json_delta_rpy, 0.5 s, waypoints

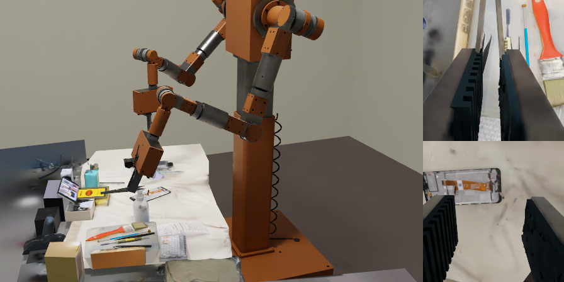R 421 -38 267, 1 0 -100, -94 -33 -1, 31. L 592 467 255, 42 -1 -91, -2 -100 0, 7. Base. Camera 772 1803 887, -29 -89 -34, -95 31 0

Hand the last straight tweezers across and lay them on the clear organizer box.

{"right": {"position": {"x": 0.1, "y": 0.0, "z": 0.1}, "rotation": {"roll": 0.0, "pitch": 0.0, "yaw": -0.1}, "grip": 0.36}, "left": {"position": {"x": 11.8, "y": -0.2, "z": -118.0}, "rotation": {"roll": -0.2, "pitch": -0.8, "yaw": 0.2}, "grip": 0.00}}
